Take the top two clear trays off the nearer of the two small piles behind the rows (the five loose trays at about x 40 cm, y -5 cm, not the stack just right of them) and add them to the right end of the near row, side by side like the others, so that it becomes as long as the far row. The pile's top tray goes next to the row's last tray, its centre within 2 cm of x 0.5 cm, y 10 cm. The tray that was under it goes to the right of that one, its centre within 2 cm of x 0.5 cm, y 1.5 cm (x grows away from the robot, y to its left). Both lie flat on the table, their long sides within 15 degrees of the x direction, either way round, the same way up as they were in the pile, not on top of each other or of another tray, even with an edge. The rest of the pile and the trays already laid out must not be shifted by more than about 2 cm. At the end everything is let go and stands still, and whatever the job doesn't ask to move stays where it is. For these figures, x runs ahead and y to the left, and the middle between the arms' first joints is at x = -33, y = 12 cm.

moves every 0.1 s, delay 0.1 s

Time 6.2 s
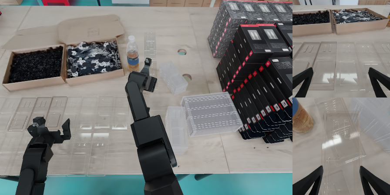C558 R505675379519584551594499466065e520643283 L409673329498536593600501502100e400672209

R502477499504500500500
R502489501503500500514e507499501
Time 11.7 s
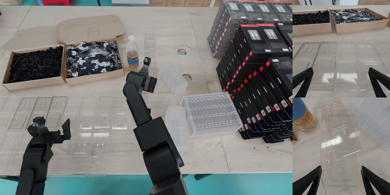C558 R504670375519583553594500466070e525643283 L409673329498536593600501502100e400672209

R501498501
hold
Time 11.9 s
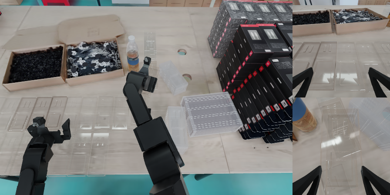C558 R504670375519582553594500466070e525643283 L409673329498536593600501502100e400672209

hold
hold
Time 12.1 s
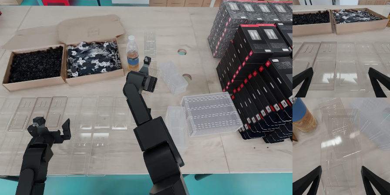C558 R504670376520582553594499466070e525643283 L409673329498536593600501502100e400672209

R497500492
R493499484
R486502472500498501490
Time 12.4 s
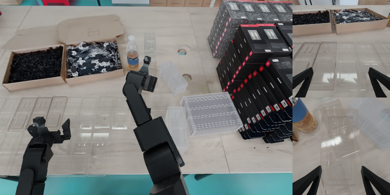C558 R504668375520582554594499466070e526644282 L409673329498536593600501502100e400672209

R483508463499496501490
R480507455500494501490
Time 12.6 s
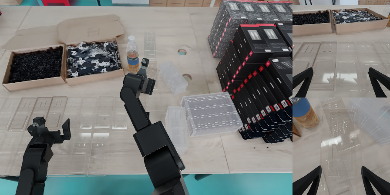C558 R501668369520582554594499467070e526647279 L409673329498536593600501502100e400672209

R478502451501493501490
R474501444501491501490e513522470
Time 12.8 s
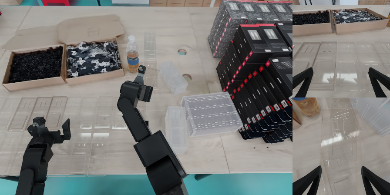C558 R498669360518582554596498471070e528651274 L409673329498536593600501502100e400672209

R473503439501490501490e512522467
R476506437501490501490
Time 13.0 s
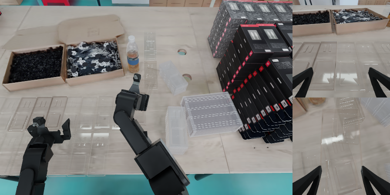C558 R493669349515582555597498476070e530655268 L409673329498536593600501502100e400672209

R475509435500491502490
R477510434500490502490
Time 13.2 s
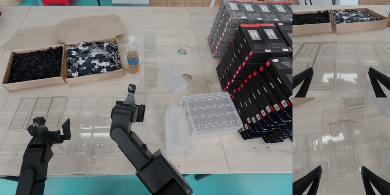C558 R489670337512582556598498482070e532660261 L409673329498536593600501502100e400672209

R478511434500490502490
R478513432498492503490e485527433
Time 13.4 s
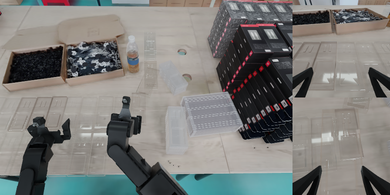C558 R486672324509581558599497489070e532665251 L409673329498536593600501502100e400672209

R475511434498492504490e485521436
R478511441499496504490
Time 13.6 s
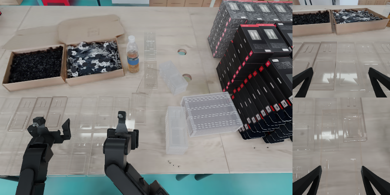C558 R482675311506582557600497495070e530670239 L409673329498536593600501502100e400672209

R481516446499498503490
R483524460498499503490e485506450
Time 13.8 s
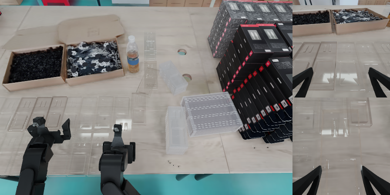C558 R479677300504581558600498497070e528672228 L409673329498536593600501502100e400672209

R487530471e487504456
R493531483496501502490
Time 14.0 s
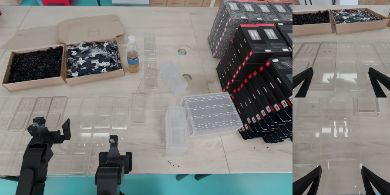C558 R476681293501581559600499499070e526673219 L409673329498536593600501502100e400672209

R498531493496501499490
R500523498498501498490
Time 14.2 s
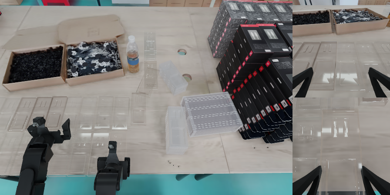C558 R474685291500581559600501499070e525673215 L409673329498536593600501502100e400672209

R500519496497500499490
R500513495496500500490
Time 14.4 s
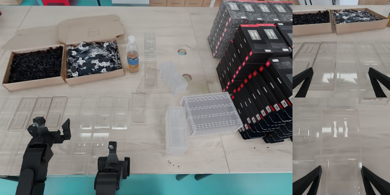C558 R474688292501580559600500499070e525673215 L409673329498536593600501502100e400672209

R502511495496501499490
R502510496
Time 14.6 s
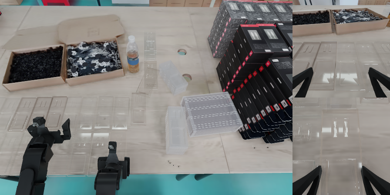C558 R474688292500581559600501499070e525673215 L409673329498536593600501502100e400672209

R501510496
R501509496
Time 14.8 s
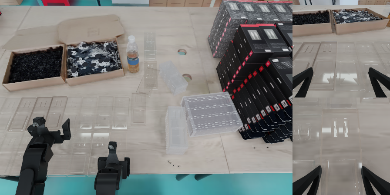C558 R474688292500581559600500499070e525673215 L409673329498536593600501502100e400672209

R501508496
R501507496
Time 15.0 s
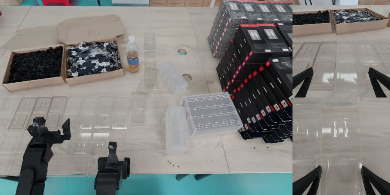C558 R474689291501581558600500499070e525673215 L409673329498536593600501502100e400672209

R501504498
R501502499
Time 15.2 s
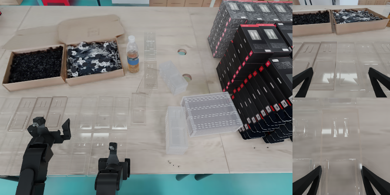C558 R474690291502582557600499498070e525673214 L409673329498536593600501502100e400672209

hold
hold
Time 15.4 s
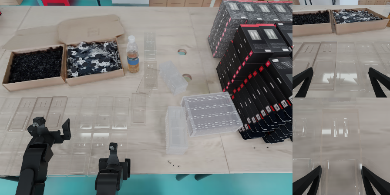C558 R474691291502582557600499498070e525673214 L409673329498536593600501502100e400672209

hold
R500500500500500500514
R500500500500500500513
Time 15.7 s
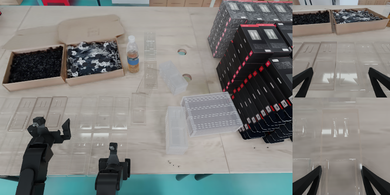C558 R474691291502582557600499498071e525673214 L409673329498536593600501502100e400672209

R500500500500500500510
hold
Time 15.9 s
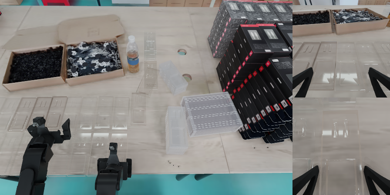C558 R474691291502582557600499498081e525673214 L409673329498536593600501502100e400672209

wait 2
R500494500
R500488500
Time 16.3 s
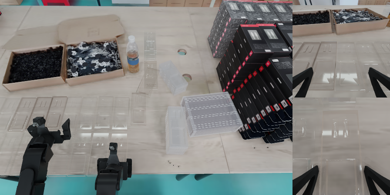C558 R475691290502582557600499498081e525673214 L409673329498536593600501502100e400672209

R500473505
R500460510503500502500
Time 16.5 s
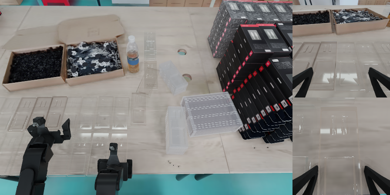C558 R475690289504584554600497498081e525673214 L409673329498536593600501502100e400672209

R506453531505501504500
R513454547505503503500e489499534
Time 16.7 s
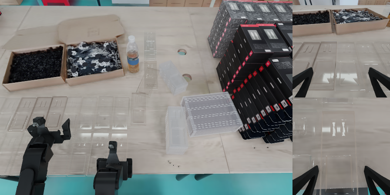C558 R476685291504585553600497498081e524673217 L409673329498536593600501502100e400672209

R521461560505506502518e488497541
R521469561504509504518
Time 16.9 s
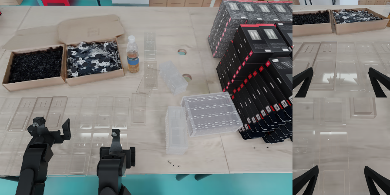C558 R479678301504583555600497496085e523673224 L409673329498536593600501502100e400672209

R524475564503508501510
R525479564501508499500
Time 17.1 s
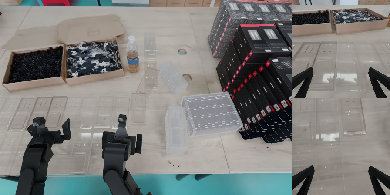C558 R484672313506582557600499490097e521672233 L409673329498536593600501502100e400672209

R523480562500508501500
R522481562500508502500
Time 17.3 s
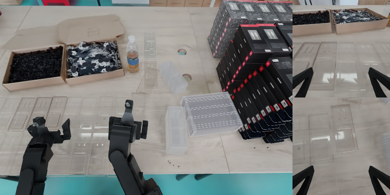C558 R489668325510582556599499485098e519670242 L409673329498536593600501502100e400672209

R524483565501508499500
R522487566500508499500
